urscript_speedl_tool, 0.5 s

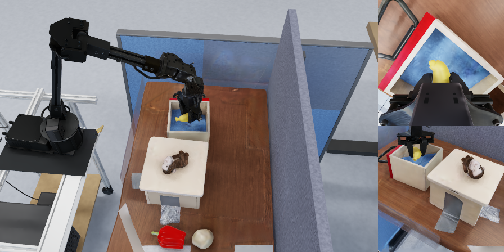R -5 748 583, 0 100 1, 60 0 -80, 25. Camera 834, -1 81 59, 100 1 0

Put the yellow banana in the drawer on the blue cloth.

speedl(in_tool([0.000, 0.000, 0.031, 0.00, 0.00, 0.00]), a=5)
rq_move(255)
